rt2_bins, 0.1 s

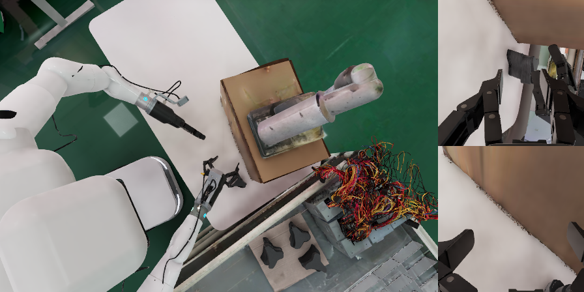R 441 -19 103, 70 53 -48, 65 -74 14, 91. L 373 116 112, 55 -75 -37, 22 -30 93, 39. Camera 390 -27 1220, 3 7 -100, 92 -40 0

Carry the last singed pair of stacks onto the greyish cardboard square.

0 124 113 131 129 122 109 4 128 128 128 128 128 128 152
